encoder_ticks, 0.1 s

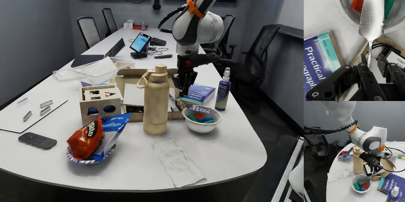R joints -8 15 -6 -131 2 146 -9, 508 -123 108, -4 1 -100, 13 99 0, 25. Camera 71 569 457, 60 -67 -44, -73 -68 3
1962,2223,1981,555,2076,3706,1948,25

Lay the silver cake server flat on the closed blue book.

1962,2236,1985,545,2079,3730,1949,26
